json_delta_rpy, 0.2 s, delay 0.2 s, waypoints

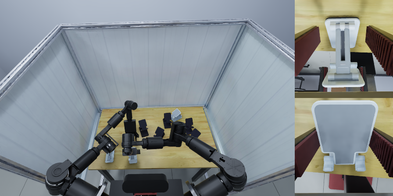R 288 116 91, 30 3 -95, 8 -100 0, 64. L 369 123 69, -59 -4 -81, 8 -100 0, 61. Camera -126 -11 1244, 65 0 -76, -2 -100 -1

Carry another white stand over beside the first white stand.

{"right": {"position": {"x": -0.5, "y": 0.6, "z": -1.0}, "rotation": {"roll": 0.0, "pitch": 0.0, "yaw": -0.3}, "grip": 0.62}, "left": {"position": {"x": -17.5, "y": 1.9, "z": -40.2}, "rotation": {"roll": 0.1, "pitch": 0.1, "yaw": 0.1}}}
